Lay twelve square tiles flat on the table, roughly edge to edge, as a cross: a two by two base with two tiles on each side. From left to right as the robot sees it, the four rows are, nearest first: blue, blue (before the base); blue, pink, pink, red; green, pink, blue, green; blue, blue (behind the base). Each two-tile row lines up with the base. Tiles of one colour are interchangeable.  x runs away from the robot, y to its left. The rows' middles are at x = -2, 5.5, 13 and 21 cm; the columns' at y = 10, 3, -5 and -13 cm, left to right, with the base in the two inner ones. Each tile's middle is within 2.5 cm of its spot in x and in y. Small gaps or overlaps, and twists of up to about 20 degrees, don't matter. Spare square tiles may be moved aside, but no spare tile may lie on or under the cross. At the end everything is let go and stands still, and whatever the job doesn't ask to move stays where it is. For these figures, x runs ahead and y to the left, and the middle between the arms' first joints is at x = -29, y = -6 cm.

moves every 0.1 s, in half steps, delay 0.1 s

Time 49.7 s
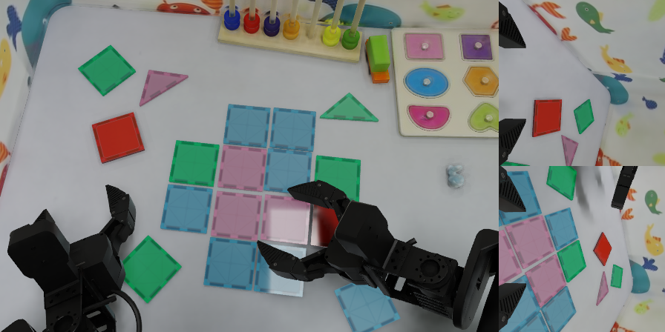C570 R512677295432559544555501584088e624628219 L438671298467557575591500541087e413639174

R607466582495560494500e488518485
R605464584496562496500
R605464584494562497500
R609466584492562497500
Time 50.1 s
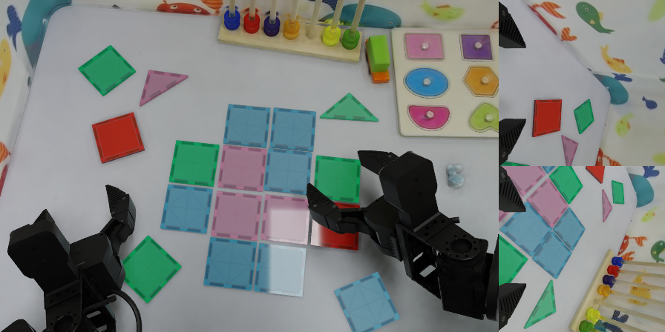C570 R534672312461564566586500551088e622631217 L438671298467557575591500541087e413639174

R609464588494562499500
R607464588494562499500
R609466584492564501500
R577472563496546502500
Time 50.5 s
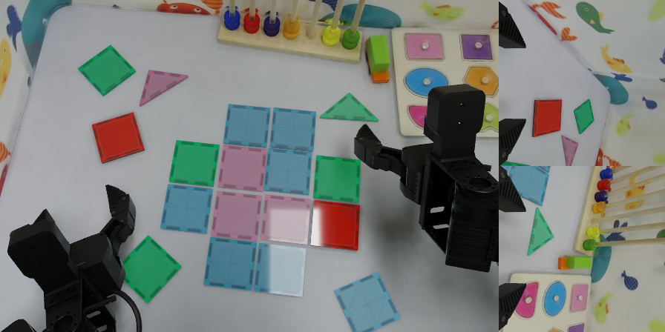C570 R558666328496570572600499507088e615636224 L438671298467557575591500541087e413639174

R544480542498526502500
R520492518498512500500
R507494509e488506505
hold
